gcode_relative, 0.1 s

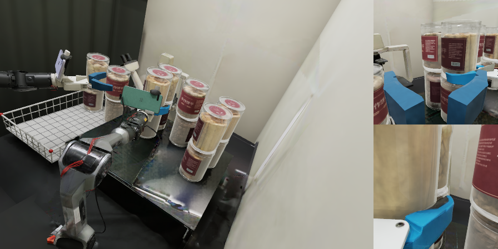R 549 -142 333, 96 28 -4, 28 -96 0, 111. L 436 32 395, 78 -62 12, -62 -78 0, 119. Camera -252 -529 800, 84 21 -51, 39 -87 29

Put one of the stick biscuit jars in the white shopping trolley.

T1 G91 G1 X-3.3 Y9.5 Z0.8 A0.3 B0.2 C1.0 S84.6
T2 G91 G1 X3.0 Y1.1 Z-0.2 A0.1 B0.1 C-1.8 S120.2
